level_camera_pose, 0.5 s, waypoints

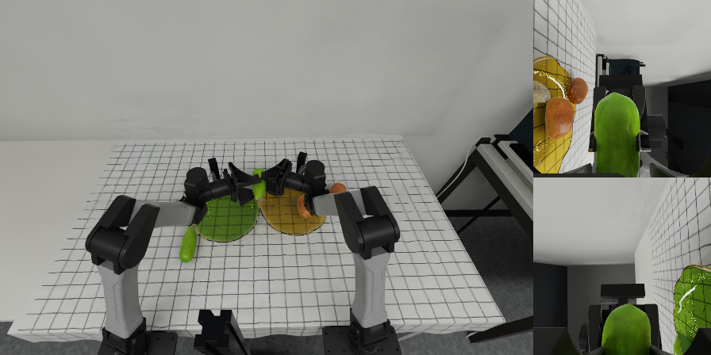R -30 634 526, -92 2 39, 1 100 -3, 35. L -28 631 493, 92 2 39, 1 -100 2, 63. Camera 810, 0 76 65, 100 0 0
R492659382408502539501600497035 L493658373592502539501400502063

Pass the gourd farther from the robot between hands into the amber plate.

R505664378415537537535593487017 L472661362588527539528404502074
